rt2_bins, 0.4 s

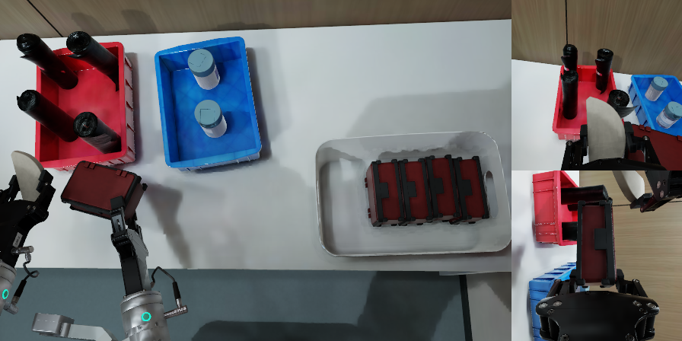R 558 75 189, 91 35 -22, 22 3 97, 46. L 593 207 235, 92 3 -40, 11 -97 19, 45. Camera 459 -194 861, 25 10 -96, 4 -100 -9

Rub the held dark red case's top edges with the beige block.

0 126 115 132 141 166 123 107 128 126 131 135 118 73 106
